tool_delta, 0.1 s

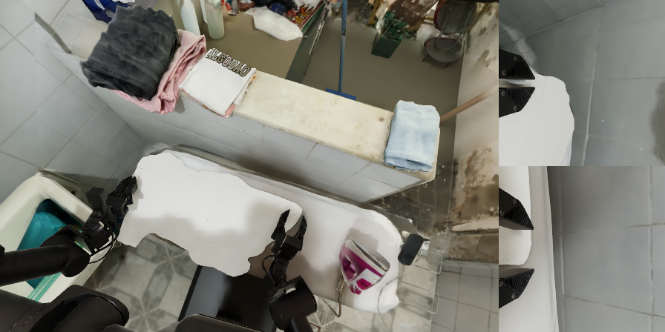R 168 959 118, 37 45 81, 91 0 -41, 48. L -450 957 252, 12 54 83, 99 1 -15, 9. Camera 1012, 0 95 31, 100 0 0

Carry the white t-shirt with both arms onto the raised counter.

R500498503501501500501 L494501499502499498491
